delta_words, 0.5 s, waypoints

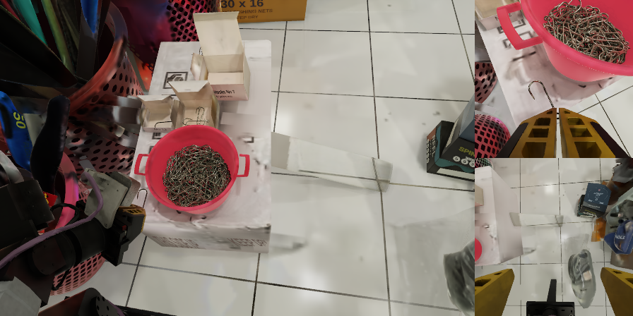R 303 238 164, 6 89 46, 99 1 -15, 94. L -215 503 158, 39 72 57, 86 -5 -52, 2. Camera 547, -7 88 46, 100 8 0

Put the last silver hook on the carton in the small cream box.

R right 0 L left 17 up 96 away 49 tipnear 9 ccw 35 tipright 15 close 2
